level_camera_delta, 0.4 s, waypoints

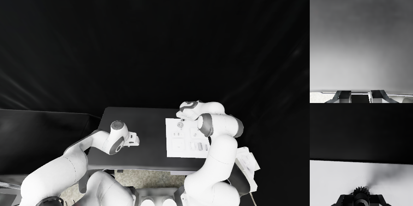R 286 1043 692, -41 91 1, 91 41 -2, 15. L -199 888 364, 0 100 0, 100 0 2, 21. Camera 1089, 1 75 66, 100 -1 0

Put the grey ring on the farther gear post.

R492507499500500481485 L499500500501500500501
